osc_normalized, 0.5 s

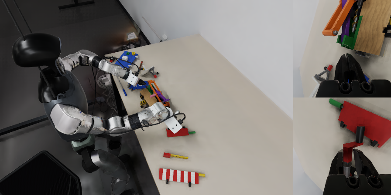R 433 -163 52, 55 3 -84, -83 -7 -55, 17. L 388 97 73, 76 -33 -56, -65 -33 -68, 0. Camera 117 -545 792, 26 58 -77, 92 -40 0

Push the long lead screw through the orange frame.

[0.000, 0.000, 0.000, 0.000, 0.000, 0.000, 1.00, 0.070, -0.031, -0.068, 0.003, -0.003, 0.001, 1.00]
